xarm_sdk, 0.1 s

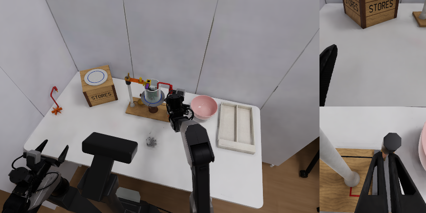R 503 -147 131, 86 1 -50, 1 -100 0, 6. L 124 331 165, 100 -1 -3, -1 -100 -2, 98. Camera -138 -195 965, 57 14 -81, 24 -97 0
right.set_servo_cartesian([503.3, -147.1, 131.5, -179.7, -59.7, 0.3])
right.set_gripper_position(50)
left.set_servo_cartesian([123.6, 331.2, 164.8, -148.8, -87.9, -31.7])
left.set_gripper_position(850)

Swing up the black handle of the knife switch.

right.set_servo_cartesian([523.3, -151.2, 137.0, -179.8, -60.1, -0.3])
right.set_gripper_position(46)
